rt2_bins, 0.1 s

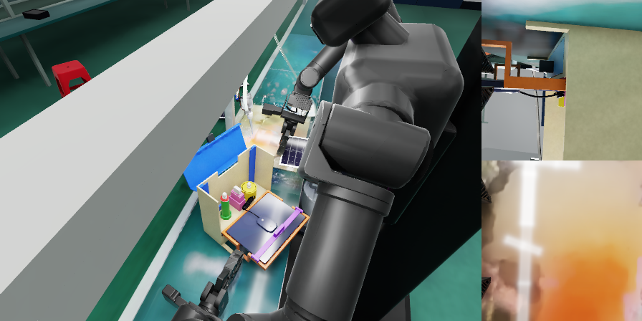R 247 -354 8, 17 3 -98, 14 -99 0, 65. L 203 208 57, -5 -100 -3, 3 -3 100, 13. Camera 47 545 788, 29 -67 -69, -92 -40 0

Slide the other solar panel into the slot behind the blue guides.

0 127 128 137 132 115 127 105 128 128 128 128 128 128 222
